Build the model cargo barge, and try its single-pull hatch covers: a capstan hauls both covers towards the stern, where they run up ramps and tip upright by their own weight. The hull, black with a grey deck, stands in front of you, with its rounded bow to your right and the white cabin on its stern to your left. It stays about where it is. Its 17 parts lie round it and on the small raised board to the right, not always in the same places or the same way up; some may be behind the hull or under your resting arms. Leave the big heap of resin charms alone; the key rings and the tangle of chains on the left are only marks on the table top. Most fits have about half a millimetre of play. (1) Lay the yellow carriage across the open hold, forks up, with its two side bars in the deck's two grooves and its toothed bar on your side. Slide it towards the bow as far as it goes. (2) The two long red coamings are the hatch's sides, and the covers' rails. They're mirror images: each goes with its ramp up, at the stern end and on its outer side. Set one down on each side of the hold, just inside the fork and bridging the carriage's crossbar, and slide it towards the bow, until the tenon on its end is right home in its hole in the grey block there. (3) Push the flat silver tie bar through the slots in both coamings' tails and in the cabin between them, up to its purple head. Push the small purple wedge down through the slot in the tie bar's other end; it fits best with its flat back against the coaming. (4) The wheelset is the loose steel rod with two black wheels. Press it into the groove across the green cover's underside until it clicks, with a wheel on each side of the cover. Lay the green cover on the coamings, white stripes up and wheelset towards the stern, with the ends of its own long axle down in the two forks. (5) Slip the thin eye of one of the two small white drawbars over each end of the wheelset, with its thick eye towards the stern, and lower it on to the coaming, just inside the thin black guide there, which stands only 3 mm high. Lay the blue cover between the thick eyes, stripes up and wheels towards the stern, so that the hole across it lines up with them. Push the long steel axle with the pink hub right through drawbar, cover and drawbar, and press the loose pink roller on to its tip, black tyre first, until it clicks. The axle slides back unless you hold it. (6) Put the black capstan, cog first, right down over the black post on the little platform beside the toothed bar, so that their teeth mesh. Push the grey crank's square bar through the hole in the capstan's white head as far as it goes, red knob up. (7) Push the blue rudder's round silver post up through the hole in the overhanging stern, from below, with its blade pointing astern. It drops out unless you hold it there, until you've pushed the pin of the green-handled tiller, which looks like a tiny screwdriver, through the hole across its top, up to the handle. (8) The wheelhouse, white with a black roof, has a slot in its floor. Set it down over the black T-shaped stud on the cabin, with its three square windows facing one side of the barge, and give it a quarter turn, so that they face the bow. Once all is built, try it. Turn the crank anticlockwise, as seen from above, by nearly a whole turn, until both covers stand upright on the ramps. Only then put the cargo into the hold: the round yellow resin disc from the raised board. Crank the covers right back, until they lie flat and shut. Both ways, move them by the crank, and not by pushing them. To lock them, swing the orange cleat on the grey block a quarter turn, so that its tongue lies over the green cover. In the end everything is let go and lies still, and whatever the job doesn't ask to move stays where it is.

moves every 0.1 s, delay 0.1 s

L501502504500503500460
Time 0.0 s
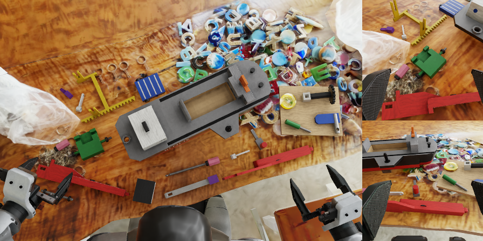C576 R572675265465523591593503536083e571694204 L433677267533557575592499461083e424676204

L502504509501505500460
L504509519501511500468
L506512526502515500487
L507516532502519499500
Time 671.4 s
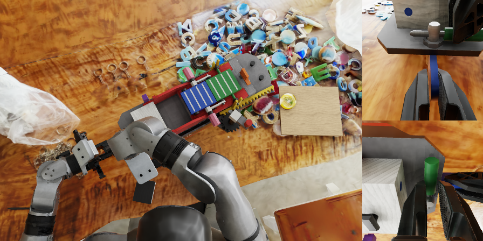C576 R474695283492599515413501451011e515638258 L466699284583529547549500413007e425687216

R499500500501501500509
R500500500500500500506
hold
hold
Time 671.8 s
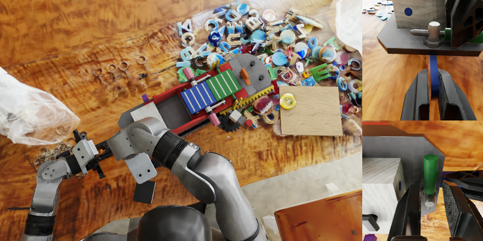C576 R474695283492598515412501452020e515638258 L466699284584529547549500413007e425687216

hold
R500497499 L500500499500500499521
R500496499 L500500499500500499521
R500491498 L498503500498499500515
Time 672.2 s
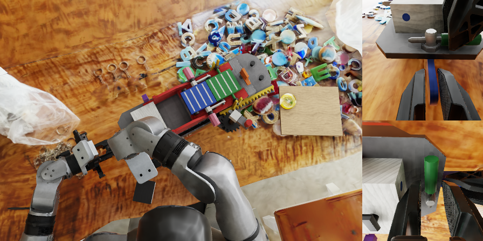C576 R474695283493599516413501451020e515638258 L467696284585526546547503412025e425687216

R500486497 L497508500496498501500
R499482496500498501500 L496508500496498501500
R498480495500498502500 L495508500496498501500
R499482494500497502500 L494508500496497501500
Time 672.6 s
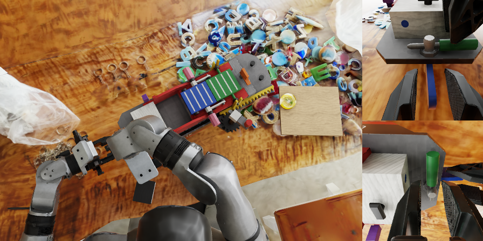C576 R474690282493599516413502450020e516637257 L467696283586526545546503411027e425687216

R498485490500493503500 L489507498496497502500
R497489487501488504500 L485505495496497502500
R497495485501486504500 L484501495496497501514
R498499486502486503500 L485497496496497501514
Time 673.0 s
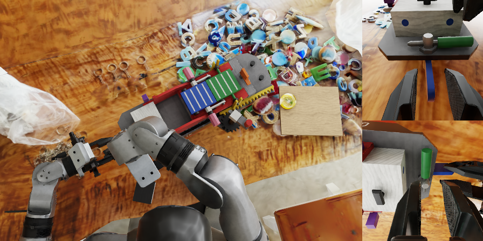C576 R474686279487598516418499442020e518634256 L464695282585526546546503411033e424686215

R499502486502487503500 L486495497496498501508
R498501489502489503500e511497502 L487497498495498501500
R498502489501489503500e511499504 L489496500496499499500
R497502489501489504500 L490494501497500498500
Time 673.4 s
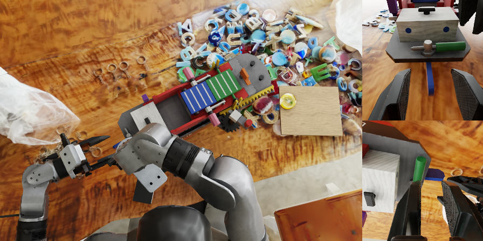C576 R474687276482597515427497432020e522631256 L462690281586525544545504411040e424684214

R498501488502488504500 L491492502497500498500
R498502488502488504500 L492491503497500498500
R498502491501491502500 L493497502496499499500
R498503488501489503500 L494501503496499499500
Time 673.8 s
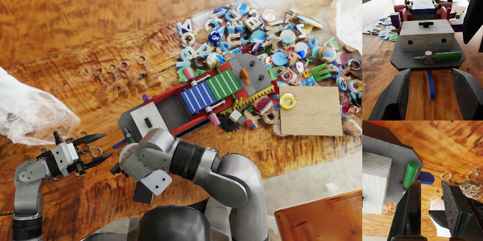C576 R474688273477596515436496424020e525631257 L460685281588522542542505409040e423683216

R499503485502486505500 L494503504497500499500
R499503484502486505500 L495503504497500498500
R499503484503485506540 L495507503496499499500
R498503482503484506540 L496508502495498500500
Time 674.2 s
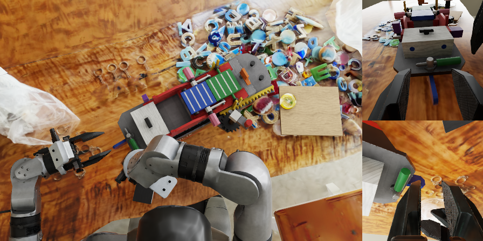C576 R474689269470595513447495415033e529631258 L460684281590519540539506408040e423683217

R499502484504485506540 L496509502495497500500
R498503483504485505527e511507507 L496508502495497501500
R499503484504486506515e512509508 L496508502495497501500
R499502484504486506500 L496508502495497501500
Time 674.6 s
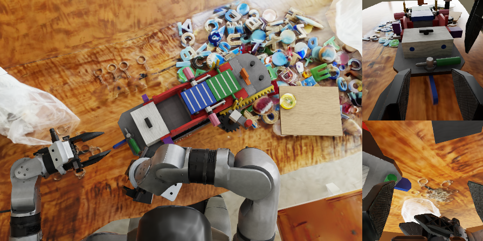C576 R474691264463592510461494408079e533633260 L460684281590519540539506408040e423683218

R498499488504489505500 L496508502495497501500
R498500488503490504500 L497509502495497500500
R499500488502490504500 L497509501495498500500
R500501488503490504500 L497509501495498501500
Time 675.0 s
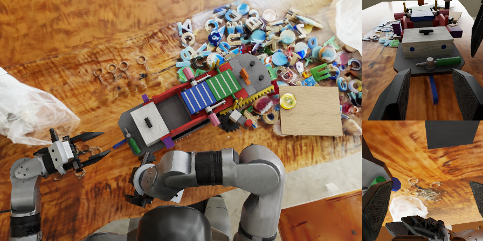C576 R475692261458590510471497404079e536635261 L460684281590519540539506408040e423683218

R500501488503491504500 L497509501495498501500
R499500488503491504500 L496508502495497501500
R498499491502493504500 L496508502495497501500
R499500492501494503500 L496509502495497501500
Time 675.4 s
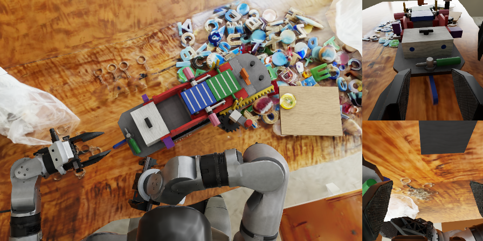C576 R475693259455589509479499402079e538636262 L460684281590519540539506408040e423683218

R499501493501495503500 L496509502495497501500
R499501492501495503500 L496509502495497501500
R499501493501495503500 L496509502495497501500
R499500493502495503500 L496509502495497501500
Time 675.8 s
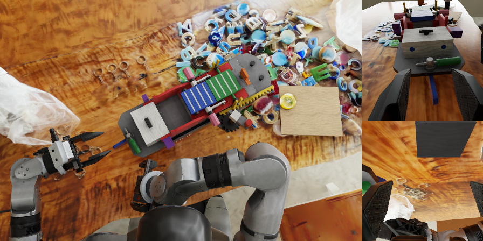C576 R476694257453588508482499402079e539637263 L460684281590519540539505408040e423683217

R499500493502495503500 L497507501495498500500
R499501493502495502500 L498505501497499500500
R499500494501496502500 L499503501
R499501495501497502500 L499502500
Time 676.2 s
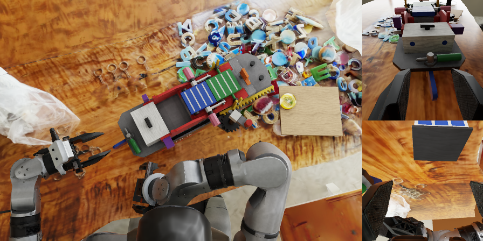C576 R476695256451587508486501401079e540638264 L459686281589521540541502409040e423683217

R499501494500497502500
R499502495500497502500
R499502496501497502500
R499502496
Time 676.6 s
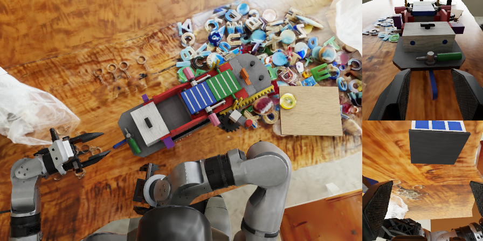C576 R476696255450587506487500401079e540639264 L459686282589521540541502409040e423683217

R499501496
R499501497
R499500497
R499500497
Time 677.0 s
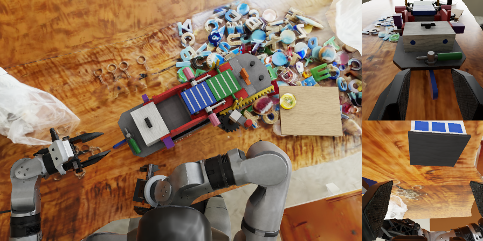C576 R476696255450586507488501401079e540640264 L459686282589521540541502409040e423683217

R499499496
R499499496
R499499496
R499499496
R499499496
R499499497
R499499498
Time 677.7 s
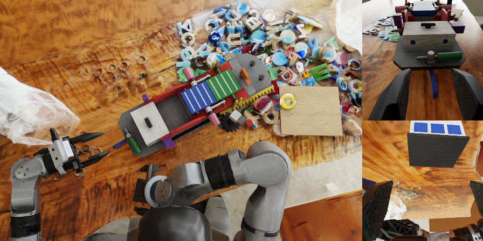C576 R476696255450586507488501401079e540640264 L459686282589521540541502409040e423683217

hold
hold
R499502499
R499504499
R500507499500500499500
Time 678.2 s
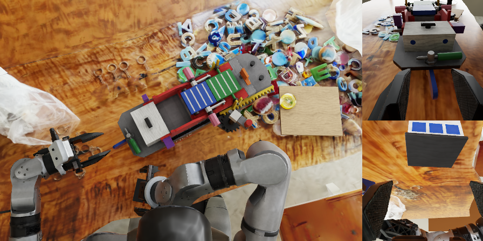C576 R476697254449586506489501401079e540641265 L459686282589521540541502409040e423683217

R501509499
R502510500
R502509500
R501506500
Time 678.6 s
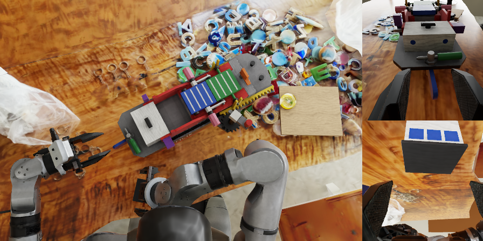C576 R476700254450586506489501401079e540642266 L459686282589521540541502409040e423683217

R501506500
R501506500
R502507500
R502506499
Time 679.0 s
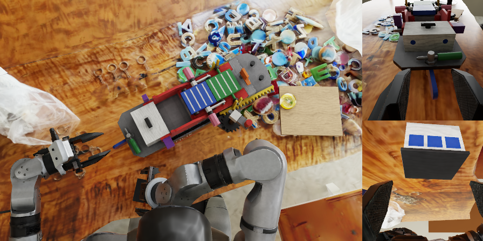C576 R476701254450586506489501401079e539644266 L459686282589521540541502409040e423683217

R502506499
R501506499
R501506500
R501506500
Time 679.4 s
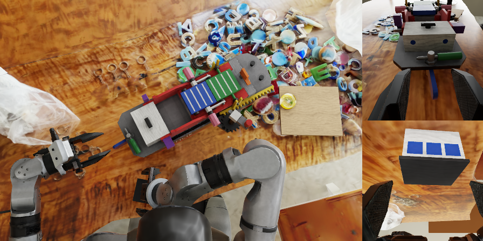C576 R477703254450586506489501401079e539645267 L459686282589521540541502409040e423683217

R502506500
R502506499
R502506499
R501505499
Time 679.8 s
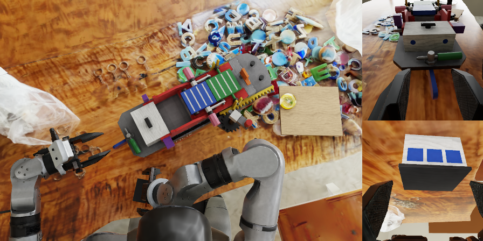C576 R477705254450586506489501401079e539646267 L459686282589521540541502409040e423683217

R501505499
R501505499
R502504500
R501502500
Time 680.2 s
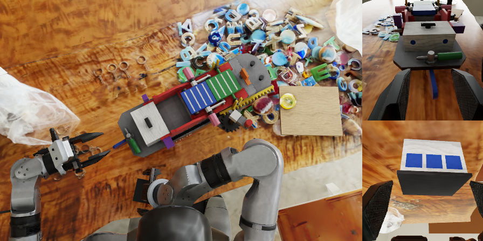C576 R477706254450586506489501401079e539647268 L459686282589521540541502409040e423683217

hold
hold
R501501499500500499460
R501501499500500499460
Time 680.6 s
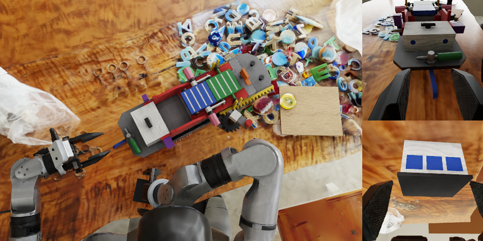C576 R477706254450586506489501401066e539647268 L459686282589521540541502409040e423683217

R501501500500500499460
R501500500500500500460
R501500500500500500460
R501500500500500500460
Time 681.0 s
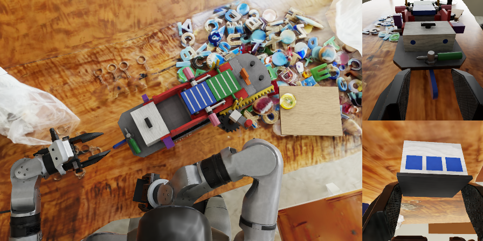C576 R477706254450586507489501401057e539647268 L459686282589521540541502409040e423683217

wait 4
R499496501
R499493501
R499487502
R498483502
R498482502500501499490
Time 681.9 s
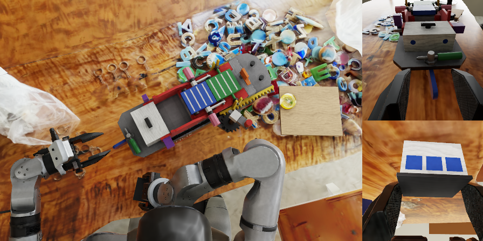C576 R477703255450586507488502401057e540644267 L459686282589521540541502409040e423683217

R498483501
R500483503498502499490
R502483505498502499490
R502483506498503498490
